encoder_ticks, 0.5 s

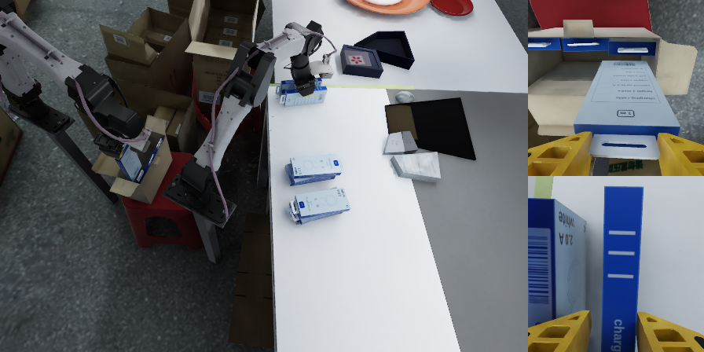R joints -7 141 126 -61 13 41, 527 -413 63, 22 -24 -95, -76 -65 -1, 27. L joints -88 112 82 -63 0 -11, 14 -36 66, 1 5 -100, -97 -24 -2, 40. Camera -275 -604 865, 46 17 -87, 47 -88 7
1965,3650,3483,1354,2192,2511,27,1045,3317,2977,1327,2048,1918,40

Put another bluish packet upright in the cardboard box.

1964,3658,3495,1350,2195,2513,27,1045,3317,2977,1327,2048,1917,35
